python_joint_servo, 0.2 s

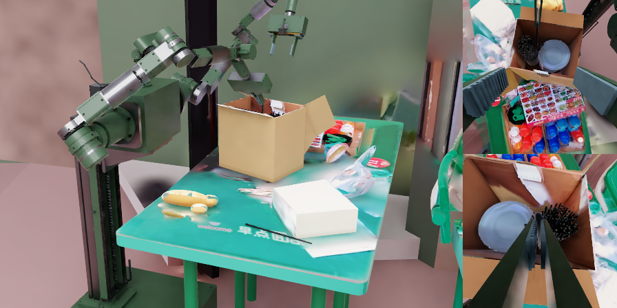R joints 41 120 -14 -55 133 44 2, 340 317 307, 20 62 -75, 97 -23 7, 5. L joints -66 35 28 -70 -146 121 67, 364 520 465, -6 -43 -90, -99 16 -1, 86. Camera 947 -1676 847, -32 88 -34, 94 34 0
right.servo_j([0.715, 2.090, -0.242, -0.965, 2.327, 0.777, 0.044])
right.gripper.move(0.005)
left.servo_j([-1.153, 0.610, 0.486, -1.224, -2.543, 2.117, 1.168])
left.gripper.move(0.086)

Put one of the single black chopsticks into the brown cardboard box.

right.servo_j([0.680, 2.113, -0.279, -0.981, 2.308, 0.734, 0.064])
right.gripper.move(0.000)
